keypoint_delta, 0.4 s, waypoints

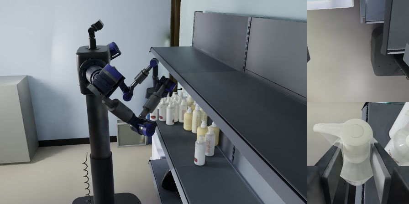R 6 692 1924, -16 71 69, 97 0 23, 25. L 14 773 2259, -1 100 -1, 10 -1 -99, 90. Camera 870, 0 34 94, 100 0 0

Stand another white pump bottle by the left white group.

R483498648562500515515499495 L500500500
